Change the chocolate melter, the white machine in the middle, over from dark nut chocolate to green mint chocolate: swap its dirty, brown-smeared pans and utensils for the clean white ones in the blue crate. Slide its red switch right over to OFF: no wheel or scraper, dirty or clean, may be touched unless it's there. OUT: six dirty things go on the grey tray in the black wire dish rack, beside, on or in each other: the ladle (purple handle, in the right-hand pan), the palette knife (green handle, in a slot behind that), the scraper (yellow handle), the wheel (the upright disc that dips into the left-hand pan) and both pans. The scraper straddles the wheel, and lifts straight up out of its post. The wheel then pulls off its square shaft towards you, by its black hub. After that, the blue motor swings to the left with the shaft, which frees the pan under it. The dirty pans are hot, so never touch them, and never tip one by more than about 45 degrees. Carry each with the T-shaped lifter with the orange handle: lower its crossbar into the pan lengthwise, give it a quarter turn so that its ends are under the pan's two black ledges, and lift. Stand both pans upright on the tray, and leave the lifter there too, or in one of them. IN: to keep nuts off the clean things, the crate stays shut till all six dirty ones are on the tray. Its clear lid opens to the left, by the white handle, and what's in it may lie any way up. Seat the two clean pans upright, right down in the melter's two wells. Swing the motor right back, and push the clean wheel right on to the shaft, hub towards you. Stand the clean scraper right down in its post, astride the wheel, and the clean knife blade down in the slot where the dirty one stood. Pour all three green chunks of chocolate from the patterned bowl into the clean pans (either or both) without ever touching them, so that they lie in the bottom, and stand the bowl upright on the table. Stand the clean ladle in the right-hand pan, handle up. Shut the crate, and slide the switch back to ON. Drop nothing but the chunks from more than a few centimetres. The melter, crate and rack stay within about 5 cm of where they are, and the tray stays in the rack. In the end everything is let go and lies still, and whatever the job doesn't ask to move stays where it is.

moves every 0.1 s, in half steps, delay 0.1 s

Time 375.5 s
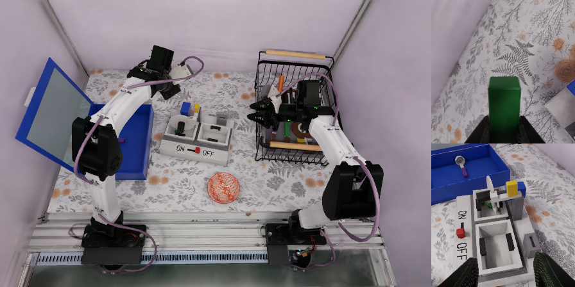C560 R536672381415542532536502593037 L471680421513573568555551434017

L570408541547486463490
L553418535542486466490
L561408529544486462490
L566404526546486458490
L549410523543486464490
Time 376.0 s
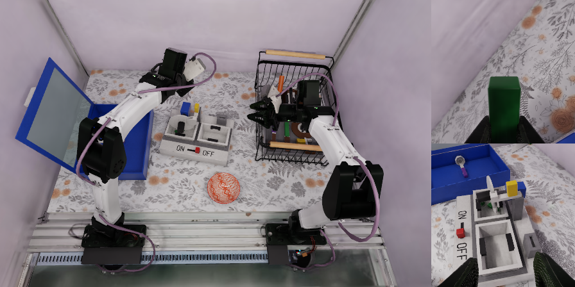C560 R536672381415542532536502593037 L484675424519560578565552445017

L560404518544488458490
L564400513547488453490
L571396505550486446490
L578396498549486442490
L578392488550488436490
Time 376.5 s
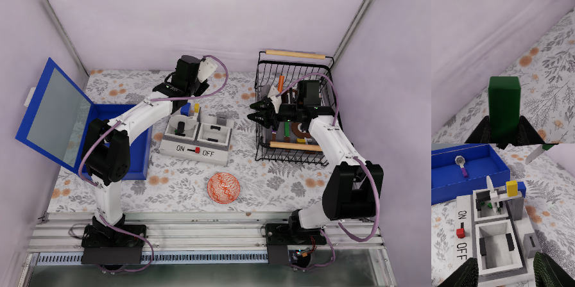C560 R536672381415542532536502593037 L498671423526544586576546454017

L570390483550486433490
L558404477546484431490
L550410470544484428490
L543424461540482426490
L537442456539480424490
